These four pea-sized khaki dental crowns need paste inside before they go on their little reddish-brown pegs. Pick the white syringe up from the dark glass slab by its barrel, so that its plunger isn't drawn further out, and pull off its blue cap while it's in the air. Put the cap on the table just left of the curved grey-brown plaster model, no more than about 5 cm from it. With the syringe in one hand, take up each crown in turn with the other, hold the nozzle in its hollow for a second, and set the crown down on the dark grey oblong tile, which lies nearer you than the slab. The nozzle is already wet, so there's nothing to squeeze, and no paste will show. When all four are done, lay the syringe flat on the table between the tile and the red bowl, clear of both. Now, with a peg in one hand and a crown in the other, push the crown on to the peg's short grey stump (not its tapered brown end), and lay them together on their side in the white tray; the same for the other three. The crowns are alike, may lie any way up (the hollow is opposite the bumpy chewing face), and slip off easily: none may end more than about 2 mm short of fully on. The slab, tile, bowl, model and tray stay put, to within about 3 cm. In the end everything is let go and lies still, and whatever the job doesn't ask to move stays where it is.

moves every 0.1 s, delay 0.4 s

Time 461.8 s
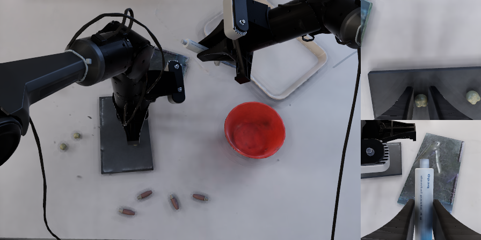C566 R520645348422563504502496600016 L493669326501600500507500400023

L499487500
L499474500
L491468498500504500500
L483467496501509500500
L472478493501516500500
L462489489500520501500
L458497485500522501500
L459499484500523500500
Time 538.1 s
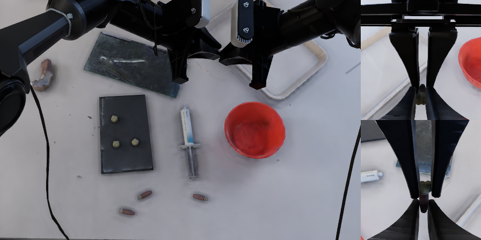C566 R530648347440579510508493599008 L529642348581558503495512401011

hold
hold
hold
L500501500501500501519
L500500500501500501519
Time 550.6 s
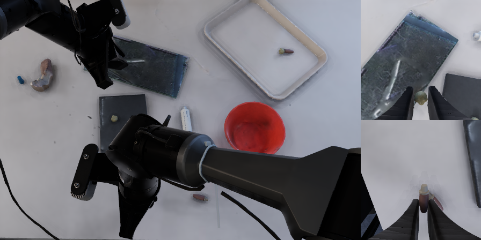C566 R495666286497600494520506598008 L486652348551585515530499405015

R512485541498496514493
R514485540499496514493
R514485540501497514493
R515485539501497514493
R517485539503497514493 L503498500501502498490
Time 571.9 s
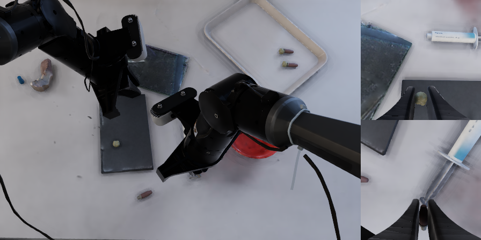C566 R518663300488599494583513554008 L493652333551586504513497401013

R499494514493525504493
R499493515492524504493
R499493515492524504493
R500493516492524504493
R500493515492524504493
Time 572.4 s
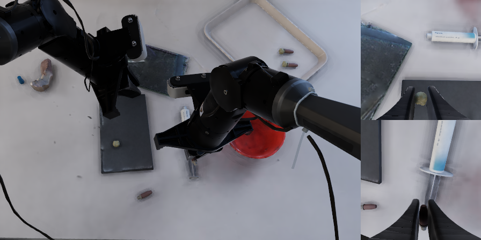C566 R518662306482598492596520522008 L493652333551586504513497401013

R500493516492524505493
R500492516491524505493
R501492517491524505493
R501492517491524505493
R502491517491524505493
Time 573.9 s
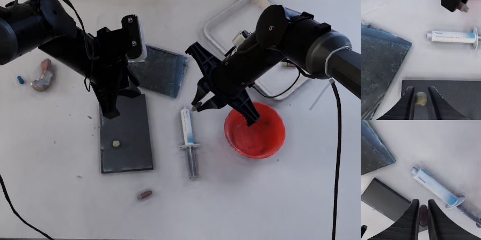C566 R522656329458591496561525425008 L493652333551586504513497401013

R507488520490522508493 L520492508504503493490
R507488519491521508493 L531487512507504489490
R507488518491520508493 L538486513508505486490
R505490513493515507493 L534490510506505488490
R505490513493514507493 L534489511507504488490
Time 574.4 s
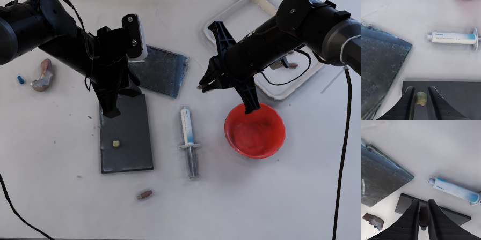C566 R525654336451587500536520409008 L494651333553585505513498401013

R506490513492515507493 L536487513508504488490
R505490512493513507493 L532489512507503489490
R504491510494511506493 L530489510507503490490
R502492507496508505493 L526491509506502491490
R501493505496506504493 L523492508505502492490
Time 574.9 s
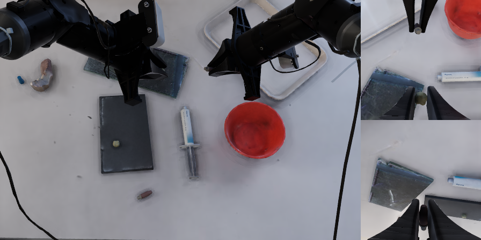C566 R529652342445584505511513401008 L506645339567573511509507401013

R501493504497505504493 L520494507504501493490
R501493504498504504493 L516496505503501495490
R500494502498502503493 L514500503502501496490
R499495501498501503493 L513504502
R499495500 L512507501
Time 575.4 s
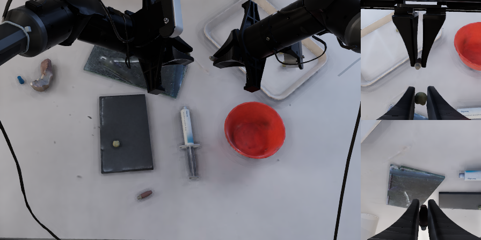C566 R530650346443582508497507400008 L516639344577562516508516402013

R499495500 L512508501
R499495500 L512507501500501499490
R499496500 L511507501
R499497500 L508506500
L505505499
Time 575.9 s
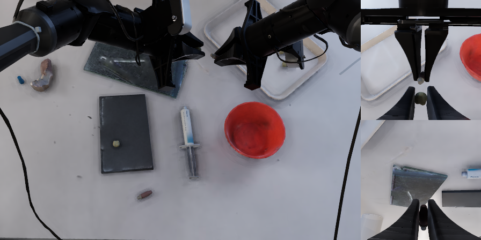C566 R531650347442581508494506400008 L521638345579558518508519402013

L504504499
L503504499
L503505499
L503505499
L503504499
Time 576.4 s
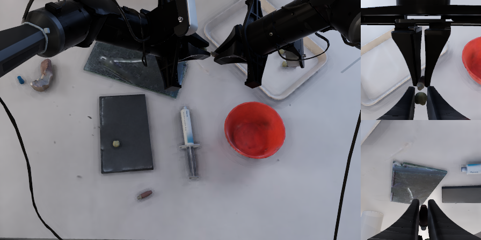C566 R531649347440580508494505400008 L523639346580557518508520402013

L502502499
hold
hold
hold
L502501500
L503502501
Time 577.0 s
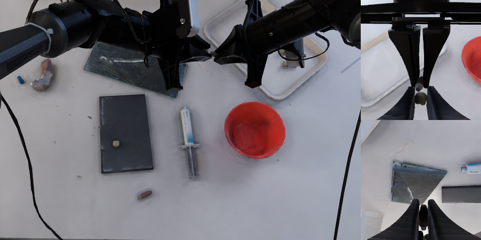C566 R531649347440580508494505400008 L524640346580558517508519402013

L504503501
L504503501
L503502501
hold
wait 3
L501501501500501500490
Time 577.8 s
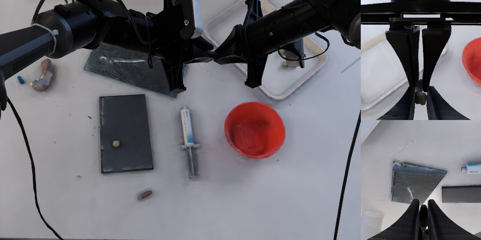C566 R531649347440580508494505400008 L525641346580558517507519402013

L503502501
L503503500
L503503499
L502502499
L502501500
L502501500
L502500501
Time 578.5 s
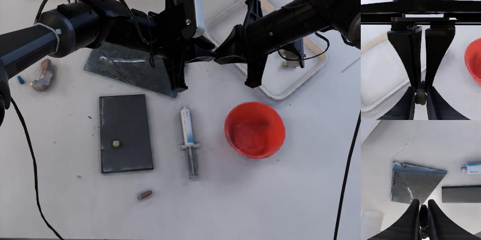C566 R531649347440580508494505400008 L526641347580557517507519402012

hold
L501500501
L501501500498504500490
L501502500495508501490
L501502499493510501490
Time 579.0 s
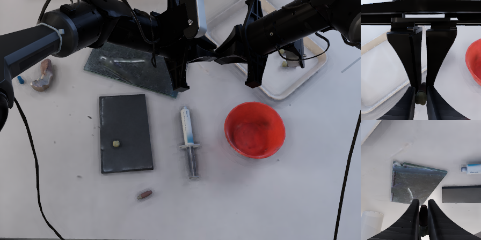C566 R531649347440580508494505400008 L527642347580557517507519402012

R498501498 L500503497491511502490
R497501498 L499503497494507501490
R498501498 L498503497496504501490
R498501498 L497502498498502501490
R498500498 L498502498
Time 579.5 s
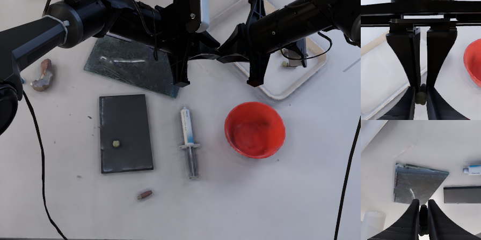C566 R532649348440580509493505400008 L528642348581558507498515401012

R498501498 L498502498
R498501498 L498502498
L498502498
L499502499
hold
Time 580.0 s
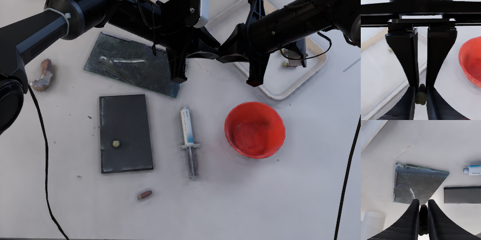C566 R531649347440580508493505400008 L528642348581558503495513401012

hold
hold
hold
L500500500500500500517
L500499500500500500517
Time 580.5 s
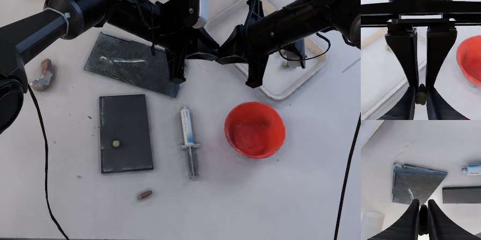C566 R531649347441580508493505400008 L528642347581559502494512401012

L488491500500500500513
R503499502 L477482499
R504499502 L473490486497500506500
R503499502 L473500475494500512500
R511505507501500495493 L477513466492501517500
R518511511501499491493 L480520461491501519500
R519512512500499490493 L486515468493501515500
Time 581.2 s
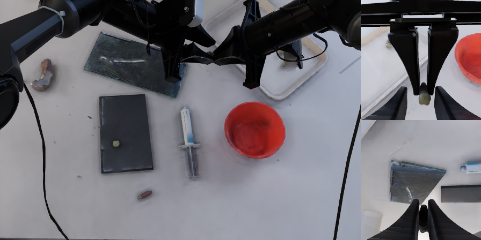C566 R530649346440580507494505400008 L525641347580559502494511401028

R526516515500499487493 L486513471494500514500
R531519518499499484493 L483513473495500515500
R532519519500499484493 L483512474496500515500
R536519520500500482493 L481512474497499516500
R539519521500501482493 L478512474498499516500
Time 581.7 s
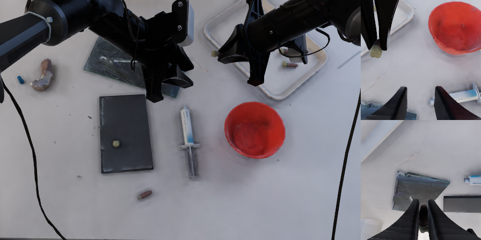C566 R534652349447585507496506400008 L516648335565576494494498400028

R537517521501501483493 L478510477499498515500
R540516522501501482493 L476510479500498516500
R542514523502502481493 L475509480501498517500
R540512521502502482493 L475508482502498516500
R541511521502503482493 L470508482504497518500
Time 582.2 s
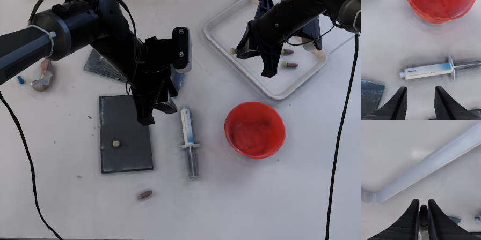C566 R545659356465593506499506400008 L509653326548587489495490401028

R540511521502503483493 L465508482505497520500
R530507515501502487493 L474504487505497514500
R518510510501502492493 L473502490506498514500
R507513506501501496493 L470501491508497515500
R503511504 L476500493507498512500
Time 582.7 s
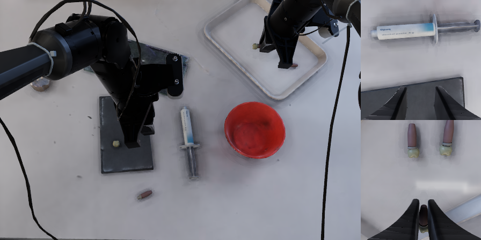C566 R561664366490599509499509400008 L497659316523597490502489401028

R499514504 L482503495506499509500
R495518503501500499493 L487506497505499506500
R496515503 L492505498504500504500
R498511502 L496508500504500502500
R499505502 L499510501503501500500
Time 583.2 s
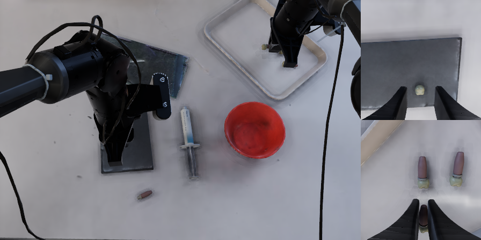C566 R565668367495600509498509400008 L487660313505600496506496400028

R500502502 L499512500
R501502502 L499510499
R501502502 L499510499
R501502502 L499510499
R501502501 L499511499
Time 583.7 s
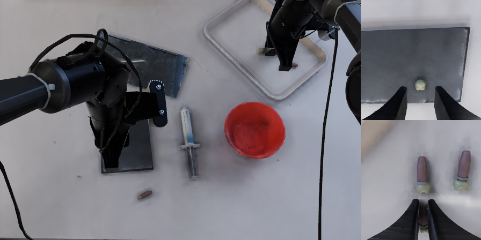C566 R564671367495600508497508400008 L485663312500600500507500400028

L499511499
L500511499
L500509499
L500506499
L499503498
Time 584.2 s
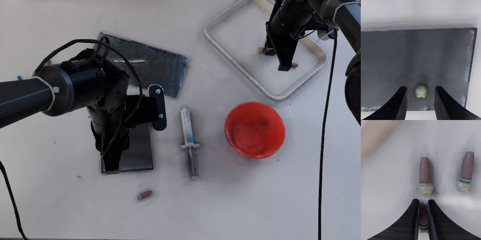C566 R564672368496599509498509400008 L485667312500600500508500400028

L499502498
L499502498
L500501498
hold
hold
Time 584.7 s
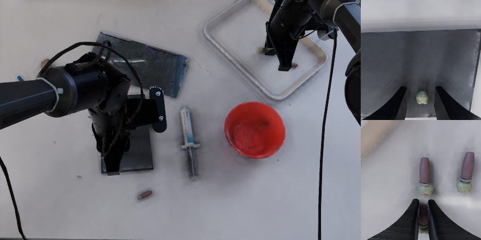C566 R564672368496599509498509400008 L485669312500600500508500400028

hold
R498500500
R496500500
R495500500
R494500500
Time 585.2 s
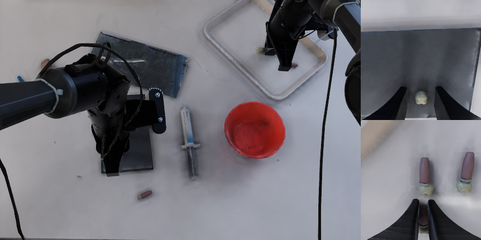C566 R564672368496599509498509400008 L485669312500600500507500400028

R495500500500500501514 L499500500500500500479
R495500500500500501510 L499500500500500500479
R495500499500500501507 L499500501500500500491
R496501498
R496501498
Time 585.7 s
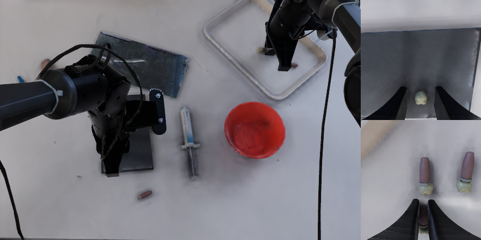C566 R564672368497599510498510400009 L485669312500600500507500400023

R496501498
R497487496 L500488501
R498473494 L500475502
R495468491500494500507 L498470512499496494500
R493464489501488499507 L497470522498492488500
R489471488502481499500 L495476531499489483500
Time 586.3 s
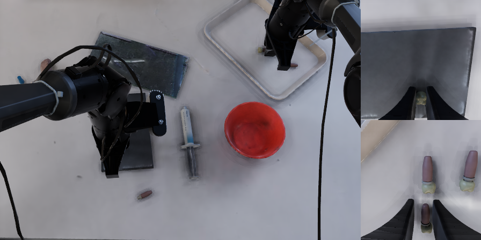C566 R563672368497599511498510401018 L485669312500600500506500400011

R487481484501477498500 L496479534499488480500
R486489482501475498500 L497479537501489478500
R486490483501475497500 L498479540503490477500
R485489485502474498500 L499479542506490478500
R485489486503474498500 L499479544508491478500
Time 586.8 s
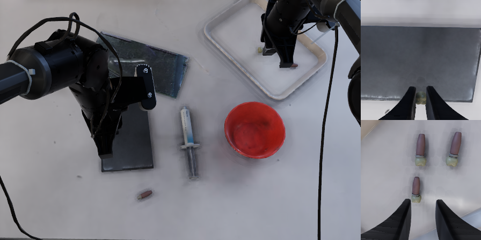C566 R559664364496600509511509401024 L483661318512599499514498401010

R484489487504474499500 L499483538508492482500
R484489487504475499500 L499486533507494485500
R484489488504475499500 L500490521505496491500
R484489488504475499500 L502493512503498495500
R484489487504475499500 L502495507501499497500
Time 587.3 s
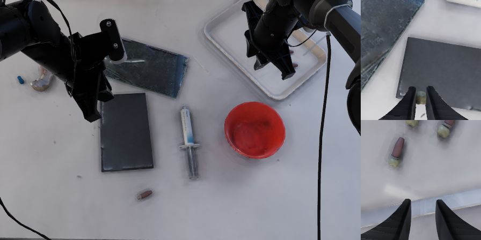C566 R551663355497600504547505412024 L480654335542590509528496404010

R484490487504474499500 L502496505
R484490487504474499500 L502496504
R484490487503474499500 L502496504
R485490487503475499500 L502497503
R485490486504475499500 L501498502
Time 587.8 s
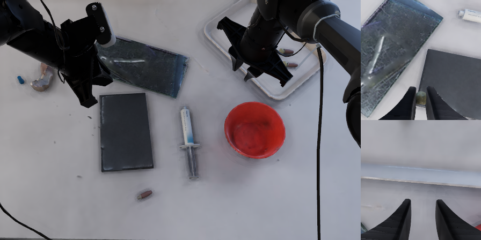C566 R544663348497600503575505434024 L479653339547587513531498405010

R485491486504475499500
R485491486504474500500
R485491487504474500500
R485491487504474500500
R485491487503475500500
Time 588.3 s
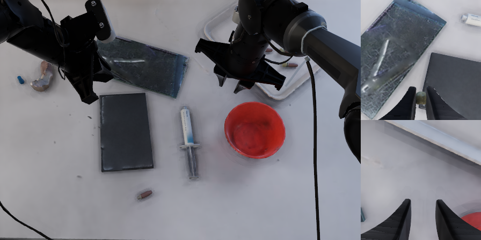C566 R536662340497600502593504463024 L480652340548586514532498405010

R485491486503475500500
R485491486503475500500
R486492486503474500500
R486492486504474500500
R486492486504474500500
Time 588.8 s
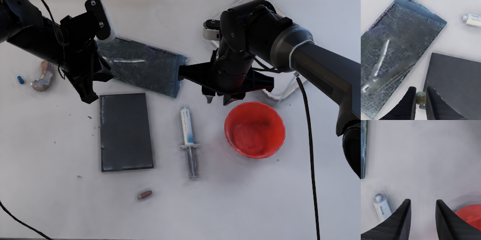C566 R530662333497600501600503494024 L480652340549586514532498405010

R485492486504474500500
R486492487504474500500
R487493488504474500500
R487493488504474500500
R487493488504474500500
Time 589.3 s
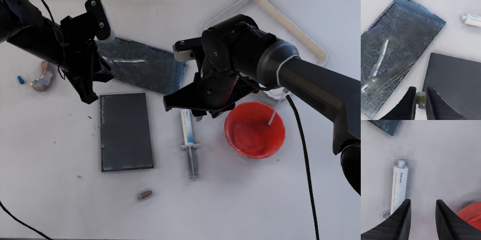C566 R524662324498600500596502529024 L480652340549586514531498405010

R487493488503474501500
R488493488503474501500
R488493488503474501500
R487493487503475501500
R487493487504475501500
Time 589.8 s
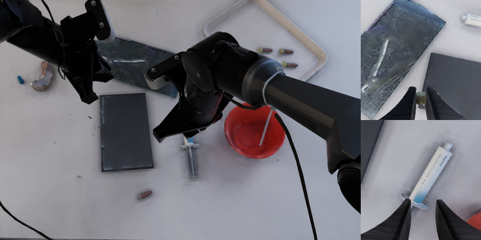C566 R517662316498600499580502560024 L480652340549586514531498405010

R487494487504474501500
R488494488503474501500
R488494489503474501500
R488494489503474501500
R489495488503474501500
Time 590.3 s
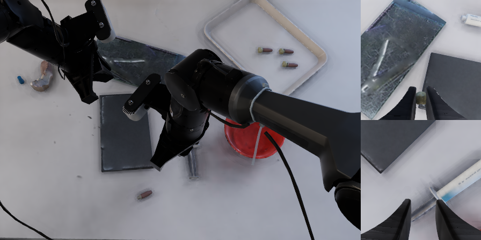C566 R512662308499600498555502584024 L480652340549586514531498405010

R489495488503474501500
R490495488503474501500
R489494489503474501500
R489494490503474501500
R489495490503474501500
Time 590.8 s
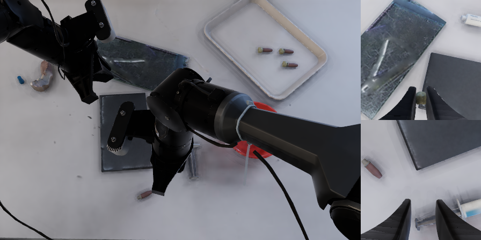C566 R507663300500600498523502597024 L480652340549586514531498405010

R489495490503474501500
R489496491502474501500
R489497491502474501500
R489498492502475501500
R490502495502480501500
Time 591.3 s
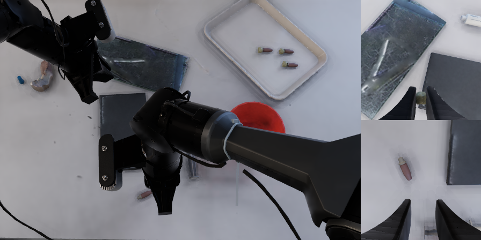C566 R503663293501600498488502599024 L480652340549586514531498405010

R492507499502486501500
R494511503502492502500
R495513506502495502500
R498512506502497501500
R499510505
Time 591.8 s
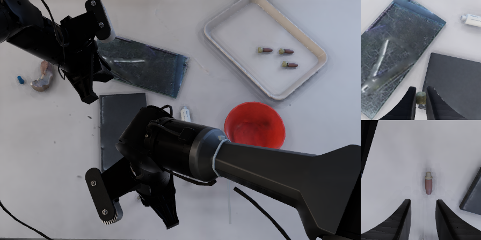C566 R500665287501600498456503590024 L480652340549586514531498405010

R499509504
R499508505
R499508505
R499508505
R499506505
